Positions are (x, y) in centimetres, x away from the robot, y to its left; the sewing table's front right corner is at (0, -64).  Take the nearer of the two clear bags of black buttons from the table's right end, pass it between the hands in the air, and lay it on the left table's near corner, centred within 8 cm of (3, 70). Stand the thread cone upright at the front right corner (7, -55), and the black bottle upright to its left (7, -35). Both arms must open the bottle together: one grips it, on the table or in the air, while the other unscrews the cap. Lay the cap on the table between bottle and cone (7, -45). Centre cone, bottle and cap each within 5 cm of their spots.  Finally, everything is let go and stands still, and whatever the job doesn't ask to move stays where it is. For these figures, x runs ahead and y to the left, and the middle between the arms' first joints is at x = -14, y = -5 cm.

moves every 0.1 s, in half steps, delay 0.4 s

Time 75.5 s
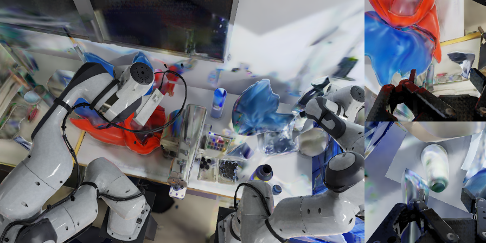C562 R653793416489595528406499465061e621681298 L438723386459589521454499411086e399680274

R504510501
R502510501
R502512501
R503516503
R503514503
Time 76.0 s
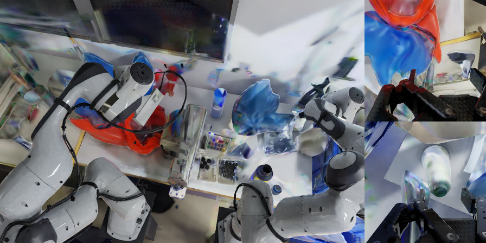C562 R653796417489595528406499465061e622682299 L438723386459589521454499411086e399680274

R504512501
R502514501
R502516501
R503512503
R502510501
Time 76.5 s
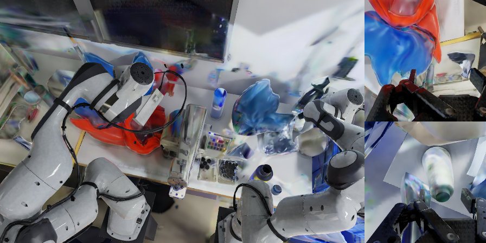C562 R653799417489595528406499465061e624684300 L438723386459589521454499411086e399680274

R502510501
R500516502
R502510501
R502510501
R502510501
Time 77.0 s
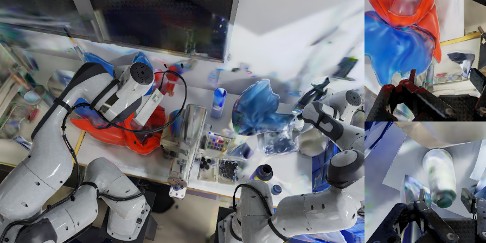C562 R654802417489595528406499465061e625686301 L438723386459589521454499411086e399680274

R502514501
R502508501
hold
hold
hold
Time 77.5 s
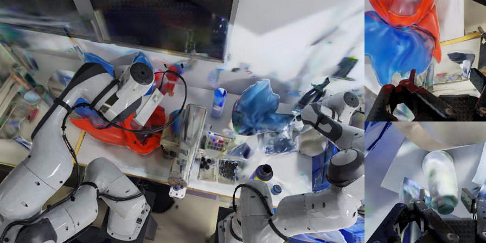C562 R653805418489595528406499465061e626687302 L438723386459589521454499411086e399680274

R502500500502500500460
R502500500500500500460
R500500498500500500460
R500500498500500500460
R500500498500500500460
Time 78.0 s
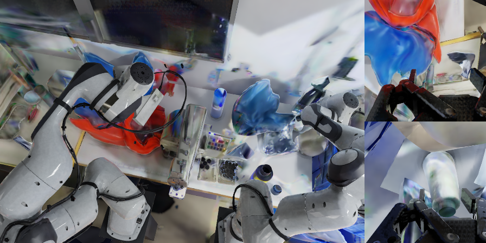C562 R654806418489595528406499465059e626688303 L438723386459589521454499411086e399680274

R500500500500500500460
R500500500500500500460
hold
hold
hold
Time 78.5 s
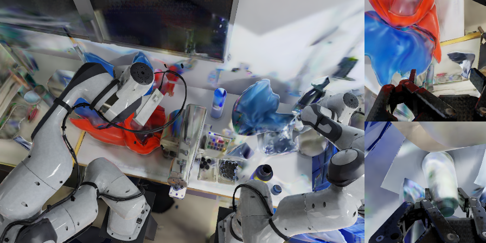C562 R654806418489595528406500465046e626687302 L438723386459589521454499411086e399680274

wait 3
R500480500
R500460498
R499438496
R499434494
R498428492
R496424491
R494408483
R490400478
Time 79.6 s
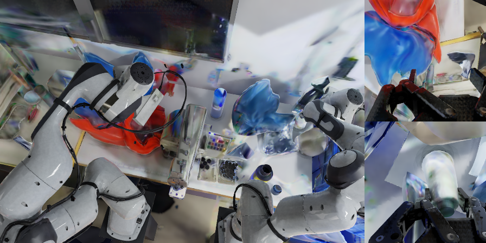C562 R654797418490595528406500466046e623683300 L438723386459589521454499411086e399680274

R489404464
R485412454
R484442442e463474439
R484464436e470482435
R486490433
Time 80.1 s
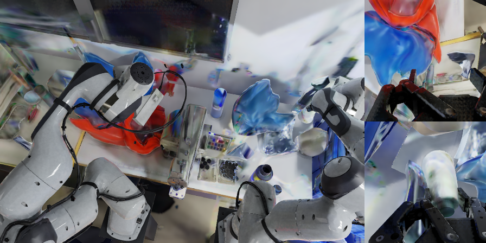C562 R653775414490595528406500466046e614674292 L438723386459589521454499411086e399680274

R486496435
R484500436
R486502435
R488502433
R488502435
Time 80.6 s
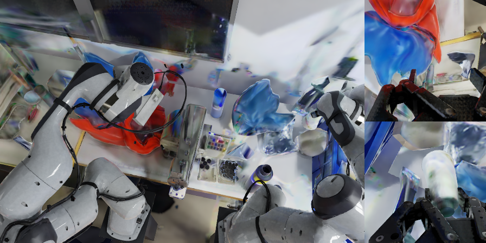C562 R650764399489596527406499466046e604668278 L438723386459589521454499411086e399680274

R486502433
R486502433
R488502433
R490500434
R488500433
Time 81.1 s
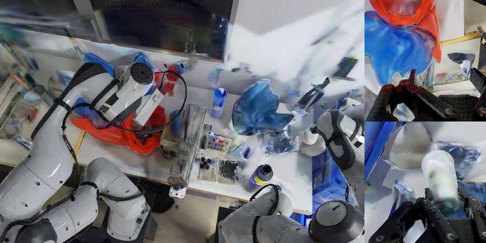C562 R646766383489595528406499466046e600668264 L438723386459589521454499411086e399680274

R488500433
R488502433
R490502433
R490502433
R490502433
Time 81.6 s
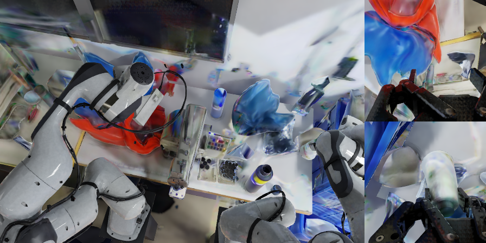C562 R642769364489595528406499465046e592673246 L438723386459589521454499411086e399680274

R490506434
R490510434
R492522440
R493532444
R497546455
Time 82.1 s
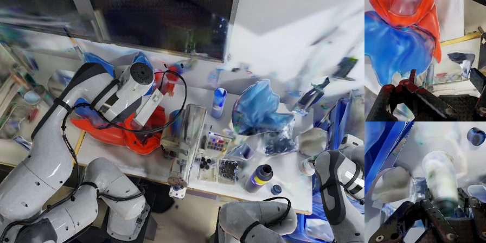C562 R639771346488595528406499465046e580680232 L438723386459589521454499411086e399680274

R502550465
R504556474
R505562478
R506562482
R507552488
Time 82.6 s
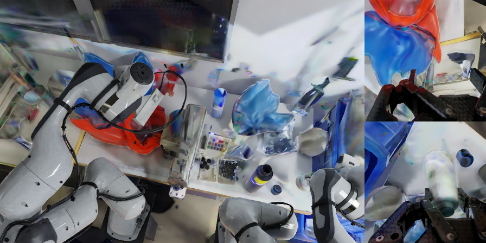C562 R636779333488595528406499465046e570685225 L438723386459589521454499411086e399680274

R508536492
R507528496
R505526497
R506524499e520504499
R508518498e517508496
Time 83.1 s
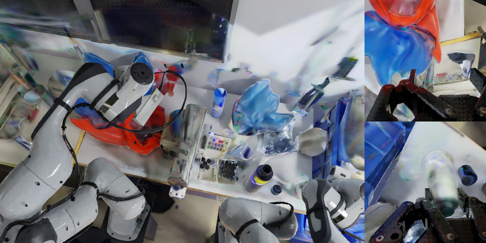C562 R635795327488595528406499465046e572683227 L438723386459589521454499411086e399680274

R508512500
R506510501
R506512501
R506512501
R506512501
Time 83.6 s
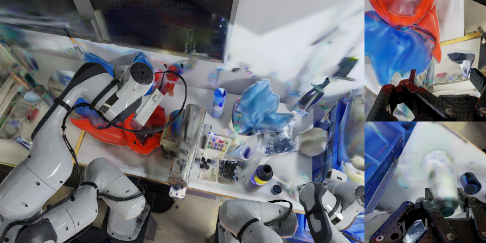C562 R636802326488595528406499465046e577682229 L438723386459589521454499411086e399680274

R506506501e508510492
R506502501e504512491
R506498501
R506498499
R504498499
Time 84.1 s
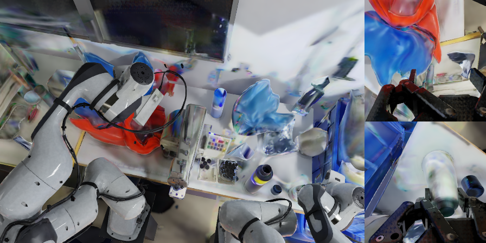C562 R636806326489595528406499465046e580682230 L438723386459589521454499411086e399680274

R504498499
R504498499
hold
hold
hold
hold
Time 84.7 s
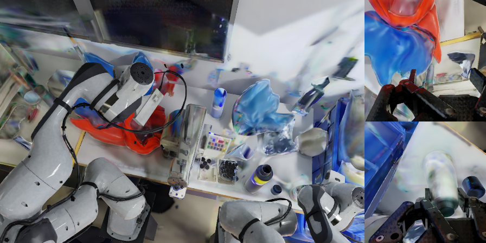C562 R636806326489595528406500465046e580683229 L438723386459589521454499411086e399680274

R500500502500500500530
R500500502500500500530
R500500500500500500530
R500500500500500500522
R500500500500500500513
R500500500500500500505
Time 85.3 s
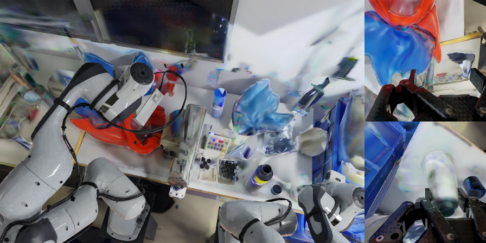C562 R636806326489595528406500465050e580683229 L438723386459589521454499411086e399680274

hold
hold
hold
hold
hold
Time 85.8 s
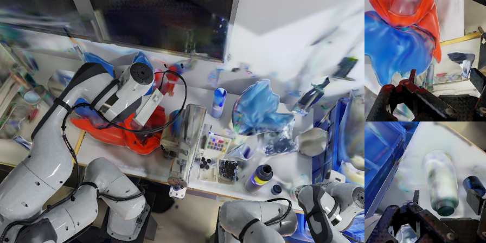C562 R636806326489595528406500465076e579683229 L438723386459589521454499411086e399680274

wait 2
R501484496
R504468491
R505440480
R506424474
R500404482496500499500
R495398495491500498500
R487396513485500497500
R486400520483500496500
R483400523483500496507e508492506
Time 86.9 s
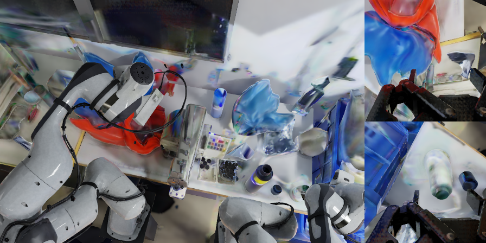C562 R638792322490595528406500466076e569687224 L438723386459589521454499411086e399680274

R482400521485500496507e513488509
R484398520485500496507
R484398520483500496500
R486410520483500498505
R488420519485500497500
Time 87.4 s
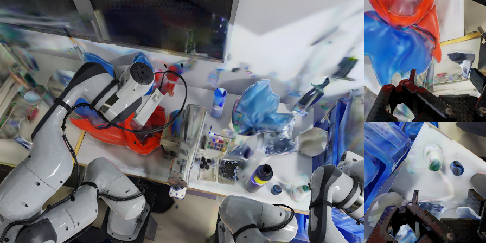C562 R636766326495599515406501466080e563687223 L438723386459589521454499411086e399680274

R491444513489498498500
R492458508492498500500
R497484505
R497496505
R497504503
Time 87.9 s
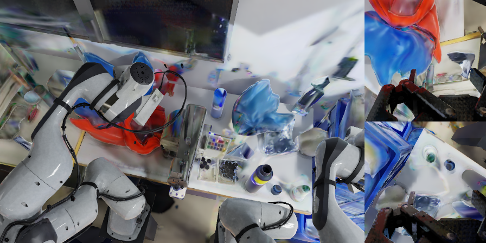C562 R633742330500600502406501466088e566681229 L438723386459589521454499411086e399680274

hold
hold
hold
hold
hold
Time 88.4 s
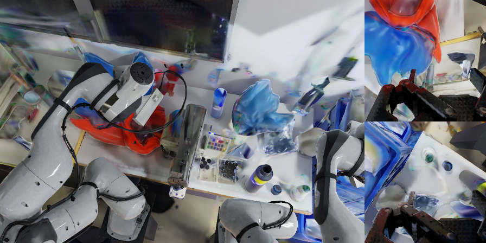C562 R632738331500600499406500465088e567679231 L438723386459589521454499411086e399680274

hold
hold
hold
hold
hold
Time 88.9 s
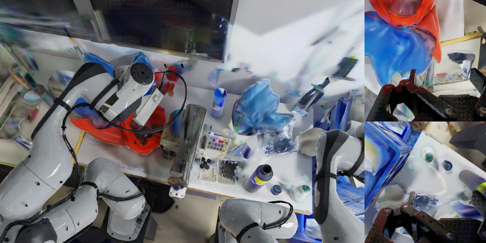C562 R632738331500600499406499465088e567679231 L438723386459589521454499411086e399680274

hold
hold
hold
hold
hold
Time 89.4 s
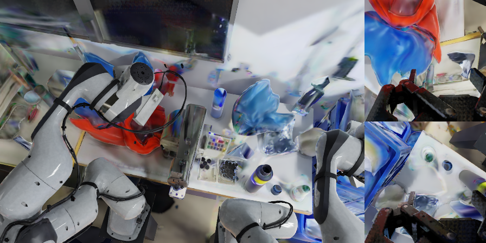C562 R632739331500600499406499465088e567679231 L438723386459589521454499411086e399680274

done
